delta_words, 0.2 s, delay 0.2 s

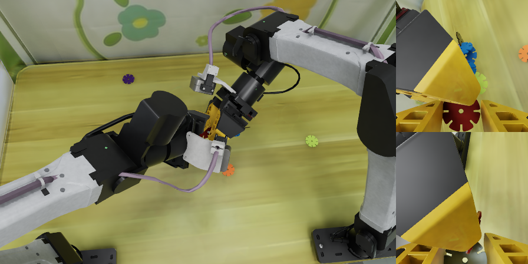R 52 574 282, -61 47 -64, -22 67 71, 31. L 36 567 278, 62 61 50, -13 70 -70, 31. Camera 736, 4 90 44, 100 -4 0

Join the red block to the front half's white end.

R left 1 up 2 tipleft 1 close 11 L right 2 up 1 near 1 cw 1 tipright 1 open 13
